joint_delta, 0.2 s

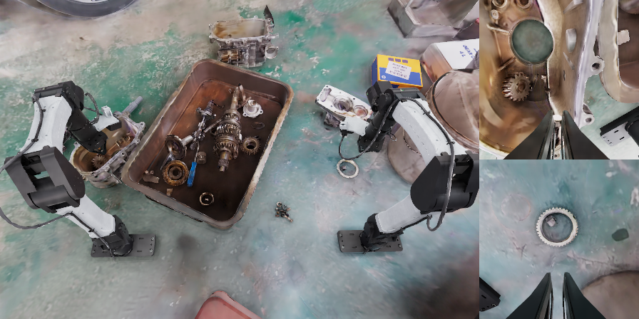R joints 3 91 77 -77 0 -60, 272 -388 151, -1 0 -100, 89 -46 -1, 12. L joints 15 97 86 -83 2 53, 278 469 160, -6 -5 -100, -61 -79 7, 10. Camera -170 23 928, 47 0 -88, -2 -100 0

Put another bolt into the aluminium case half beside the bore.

R500500500500500500499 L550546533501475534490
